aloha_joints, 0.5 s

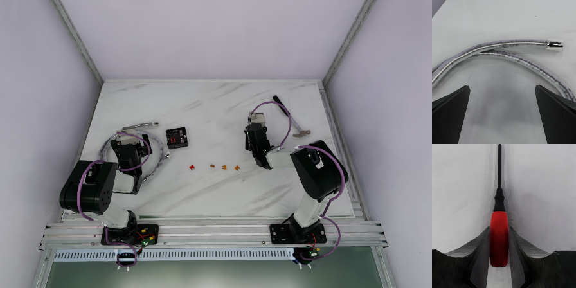R joints 27 101 41 24 22 13, 395 -165 25, 84 2 -54, 4 -100 3, 23. L joints -4 90 13 64 -19 -1, 356 335 63, 94 26 -21, 25 -97 -6, 84. Camera -169 5 945, 50 -1 -86, -1 -100 1
[-0.077, 1.567, 0.222, 1.123, -0.335, -0.019, 1.00, 0.466, 1.755, 0.718, 0.419, 0.382, 0.222, 0.27]

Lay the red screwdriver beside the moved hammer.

[-0.077, 1.567, 0.222, 1.123, -0.335, -0.019, 1.00, 0.480, 1.776, 0.708, 0.476, 0.416, 0.249, 0.00]
